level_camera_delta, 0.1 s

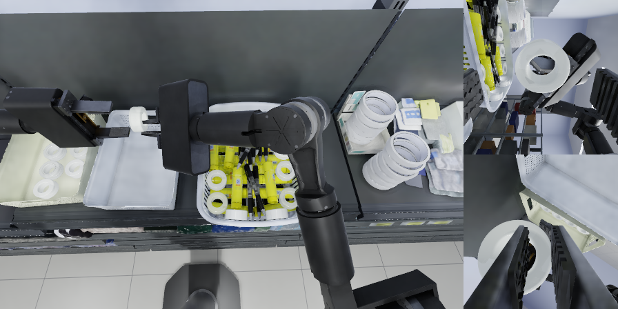R -155 360 237, -78 52 35, 2 58 -82, 14. L -224 354 248, 100 0 2, 0 -100 1, 73. Camera 554, 1 89 45, 100 -2 0

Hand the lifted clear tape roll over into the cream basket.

R500500500500500500486 L504499500500501501499
